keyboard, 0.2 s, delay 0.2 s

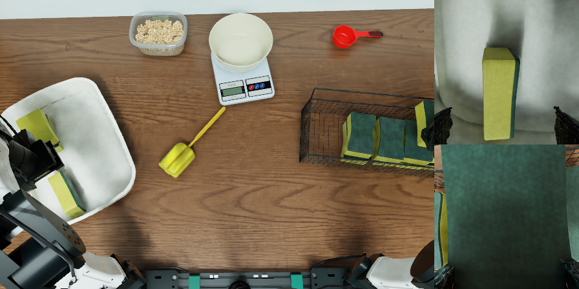R 449 757 291, -7 87 48, 98 16 -15, 56. L -417 786 220, 1 100 2, 82 -2 57, 66. Camera 915, -4 94 34, 100 4 0

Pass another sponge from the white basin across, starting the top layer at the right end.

R> d1 f1 x4 L> a1 w1 x1
